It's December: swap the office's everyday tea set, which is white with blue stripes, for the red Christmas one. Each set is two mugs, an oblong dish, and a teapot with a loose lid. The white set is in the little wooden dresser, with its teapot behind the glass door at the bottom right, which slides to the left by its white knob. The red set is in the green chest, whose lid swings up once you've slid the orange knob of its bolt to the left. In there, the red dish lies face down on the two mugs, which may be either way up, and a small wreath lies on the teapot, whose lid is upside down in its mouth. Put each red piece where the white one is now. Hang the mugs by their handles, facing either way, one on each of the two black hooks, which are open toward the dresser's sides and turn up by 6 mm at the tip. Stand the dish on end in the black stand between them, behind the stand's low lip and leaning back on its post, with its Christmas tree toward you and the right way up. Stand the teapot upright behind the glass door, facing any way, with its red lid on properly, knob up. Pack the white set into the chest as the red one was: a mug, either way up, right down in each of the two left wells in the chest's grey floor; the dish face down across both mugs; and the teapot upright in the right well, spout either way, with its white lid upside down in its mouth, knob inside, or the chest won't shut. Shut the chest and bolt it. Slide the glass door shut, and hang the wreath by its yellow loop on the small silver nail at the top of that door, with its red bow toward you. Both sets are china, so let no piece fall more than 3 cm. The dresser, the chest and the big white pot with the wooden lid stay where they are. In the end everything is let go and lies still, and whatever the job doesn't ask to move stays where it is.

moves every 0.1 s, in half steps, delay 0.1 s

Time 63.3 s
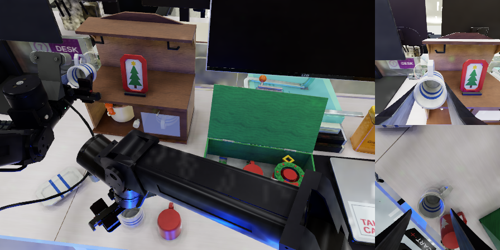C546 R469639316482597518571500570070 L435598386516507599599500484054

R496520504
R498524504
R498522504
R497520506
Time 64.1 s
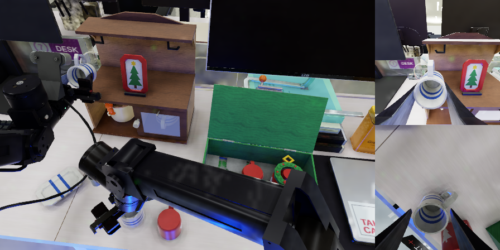C546 R468644317481596519571500570070 L435598386516507599599500484054

R502506502
R502506502
R502506502
R502506502
R502504502
hold
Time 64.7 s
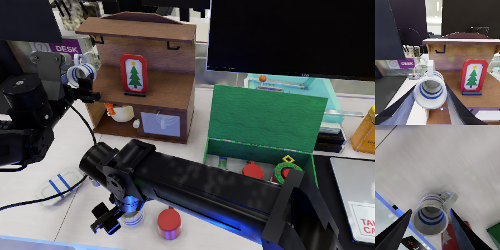C546 R468645317481596519572500570070 L435598386516507599599500484054

hold
hold
R500502498498498500474
R500500498498498500474
R500500500500500500485
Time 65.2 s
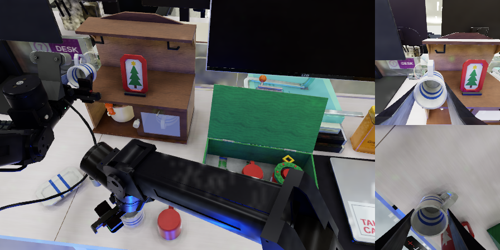C546 R468645317481597518571501570056 L435598386516507599599500484054

R500500500500500500491
R500500500500500500491
R500500500500500500491
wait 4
R506472503
R513442507
R513442507
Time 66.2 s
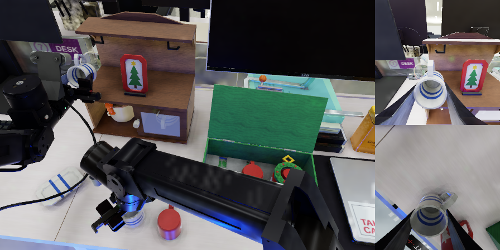C546 R469643317482597518571500570054 L435598386516507599599500484054

R530444515500502500490
R547448523
R557444526502502502490
R543456521
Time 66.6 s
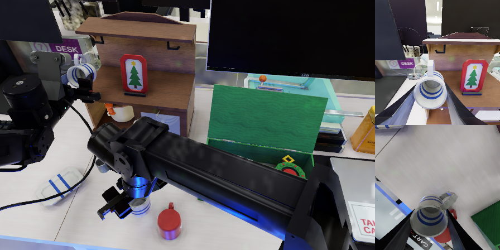C546 R475635320483597517572501569054 L435597386516507599599500484054

R541460522502502502490 L507510487492500501490
R546460519 L513518474484498502490
R559450526500502500490 L516528466478498502490
R545458523 L511528477482498502490
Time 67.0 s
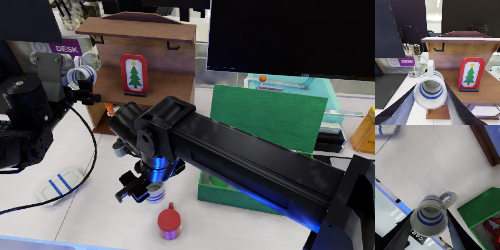C546 R484628325483597518573501568054 L437598382515511598599499485054

R540462520 L517534470480498502490
R544456519502500502490 L518538460476496503490
R557446526 L525542451470498503490
R545456523 L516534464476498501490
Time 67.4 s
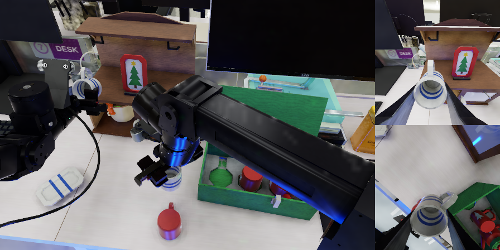C546 R493622330483597518575501567054 L441603376514523596599500485054

R545468521502502500490 L514538462476496501490
R551472523 L519542456472496501490
R566468529502504502490 L525544449470498501490
R549472523 L516536464476498503490
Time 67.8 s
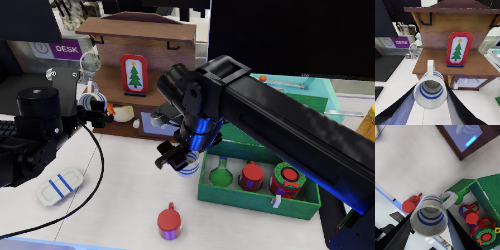C546 R503617335484597518576500565054 L445608368513536592599499486054

R546492519502504502490 L514536462476496503490
R550512519500502500490 L517540454472494503490
R563516527502506502490 L522542447470496501490
R545504523506504501490 L514532462478496500490
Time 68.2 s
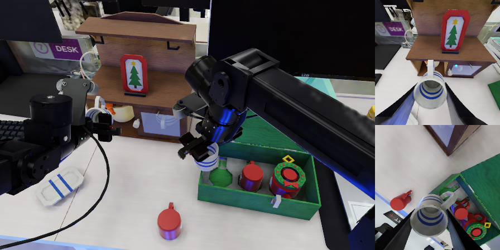C546 R514618339485597518579501562054 L449613359512550586599499487054

R534510520506504501490 L514532460476496503490
R530524517504502504490 L523536449472494503490
R536530518502504502490 L524540445468496504490
R522510516 L522542443466494504490
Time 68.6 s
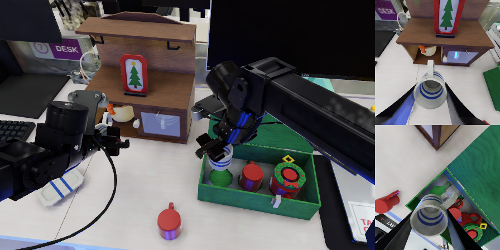C546 R522623342486597519581500559054 L454619351510562578599498488054

R503494508506500503490 L521544439466494504490
R496490500 L520544441468494504490
R496490500 L519546439466494506490
R496490500 L521544439466492506490
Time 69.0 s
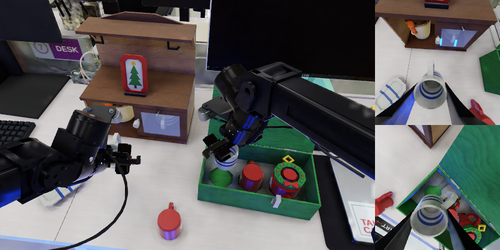C546 R524625344486597521582500558054 L460625340509576565599497489054

R496490500 L520542441468494506490
R496492500 L518540442468494506490
R498494500 L516538444470494505490
L514534448472494505490
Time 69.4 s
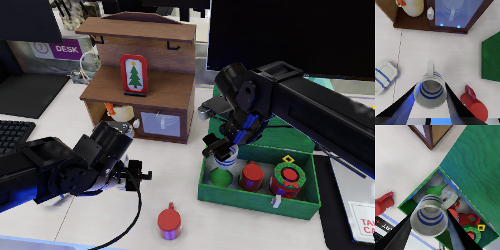C546 R524624344485597521581500558054 L465632330506586551600498492054

L511530456476494505490
L508524465480496504490
L505520469482496504490
L501518474485498506490
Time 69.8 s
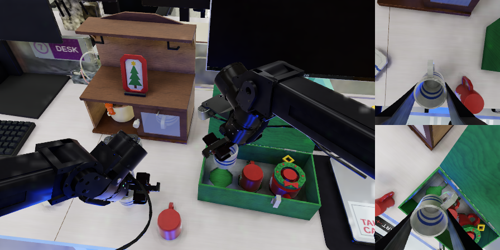C546 R524624344485596522581500558054 L468636323505591541600498494054

L499516476487498506490
L500514478489498505490
L500512480488498503490
L498514480488498503490
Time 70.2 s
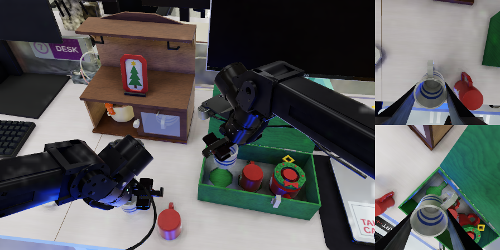C546 R524624344485596522581500558054 L470637320504593536600498494054

L498514480489498505490
L496510484491498505490
L493506489492498505490
L491504493494498505490
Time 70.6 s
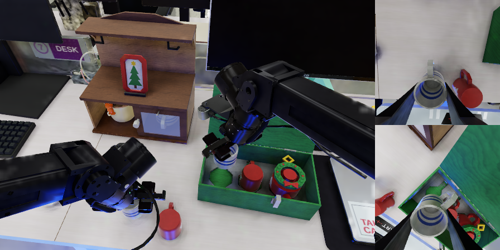C546 R524624344485596522581500558054 L471639318504594533600498494054

L491506493496498504490
L491506493496498504490
L491506493496498504490
L493506493496500504490
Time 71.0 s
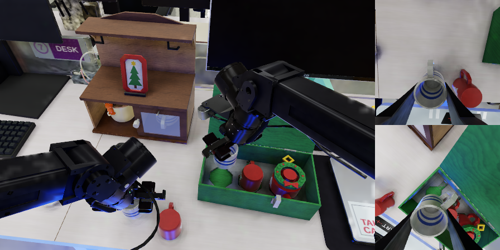C546 R524624344485596522581500558054 L471639318503595532600498495054

L493504495
L496502498
hold
hold
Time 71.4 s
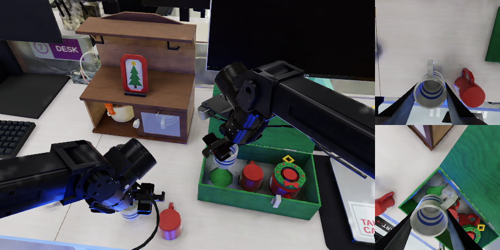C546 R524624344485596522581500558054 L470639317502595531600499495054

hold
R498526500 L500518500
R498552502 L500534502502500502490
R498564502 L502530504
R496558502 L505516508
R496550502 L505508506
